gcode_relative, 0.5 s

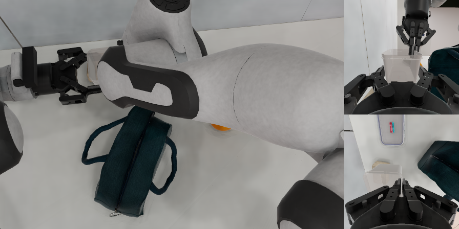R 526 75 165, 7 30 -95, -100 -4 -8, 3. L 562 143 133, 2 -100 0, -100 -2 1, 74. Camera 99 20 1017, 35 -4 -93, -11 -99 0

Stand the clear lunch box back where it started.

T1 G91 G1 X-0.2 Y0.4 Z-0.3 A0.0 B0.0 C0.0 S0.3
T2 G91 G1 X0.1 Y0.0 Z0.1 A0.0 B0.0 C0.0 S33.8
